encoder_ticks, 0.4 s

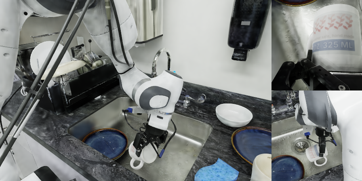R joints 1 24 -6 -130 16 137 86, 455 -24 -64, -26 16 -95, 92 -26 -29, 81. Camera 30 -374 500, 66 60 -45, 66 -75 -4
2057,2326,1977,572,2235,3609,3030,81

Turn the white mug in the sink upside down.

2244,2280,1879,547,1946,3592,3348,41
